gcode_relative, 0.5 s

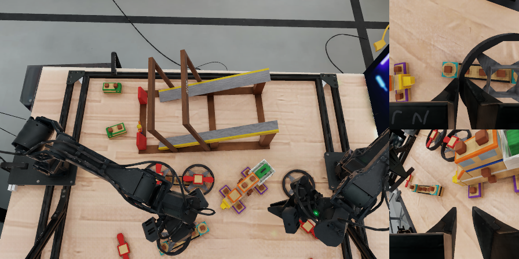R -135 -198 128, 11 78 -62, 54 -57 -63, 17. L -182 43 114, -26 -40 -88, -51 83 -23, 5. Camera -289 24 1029, 40 0 -92, 2 -100 1

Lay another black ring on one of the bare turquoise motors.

T1 G91 G1 X18.4 Y-47.4 Z-20.4 A-14.7 B0.8 C-7.3 S17.0
T2 G91 G1 X-23.0 Y15.7 Z-24.6 A16.2 B-9.8 C-2.9 S0.0
